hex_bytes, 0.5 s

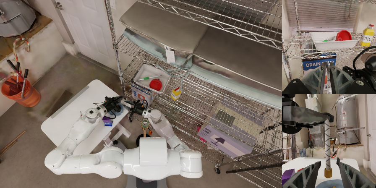R -135 1138 547, -92 -10 38, 37 10 92, 35. L -148 1056 557, 71 23 67, 70 -6 -71, 9. Camera 1297, -1 87 49, 100 1 0

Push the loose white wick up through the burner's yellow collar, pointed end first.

80C8068527FF80580AFFF800800800800800800FFF
